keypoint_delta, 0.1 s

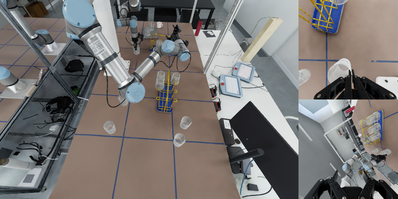R 174 515 1031, -22 -5 97, -50 86 -7, 88. L -151 917 1388, 1 100 6, -6 6 -100, 6. Camera 1004, 1 82 57, 100 -1 0

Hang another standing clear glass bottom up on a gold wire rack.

R500500500498504500503496500 L501488499499499507499500495
